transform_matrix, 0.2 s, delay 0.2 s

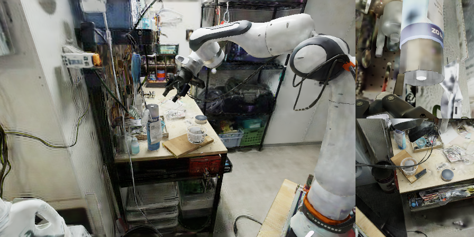R 674 101 275, 16 67 -72, -98 21 -2, 88. Camera 87 641 560, 62 -65 -44, -72 -70 1
matrix: -0.138 -0.977 0.164 0.674 -0.710 0.213 0.671 0.101 -0.690 -0.023 -0.723 0.275; gripper: 0.088

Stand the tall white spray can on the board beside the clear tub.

matrix: -0.159 -0.977 0.141 0.697 -0.729 0.212 0.651 0.114 -0.666 0.001 -0.746 0.273
